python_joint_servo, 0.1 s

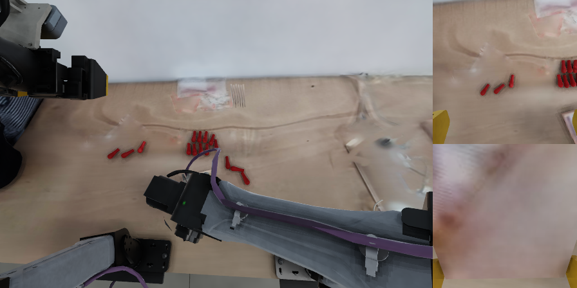R joints 71 96 59 -54 1 49, 91 30 39, 1 -2 -100, 38 -92 2, 87. L joints 12 78 98 -83 6 11, 279 274 300, 46 0 -89, -1 -100 0, 93. Camera 53 2 555, 43 4 -90, 4 -100 -2
right.servo_j([1.244, 1.672, 1.027, -0.941, 0.012, 0.849])
right.gripper.move(0.087)
left.servo_j([0.217, 1.354, 1.706, -1.447, 0.100, 0.200])
left.gripper.move(0.093)

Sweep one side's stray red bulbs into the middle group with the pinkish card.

right.servo_j([1.263, 1.719, 1.030, -0.880, 0.010, 0.863])
right.gripper.move(0.071)
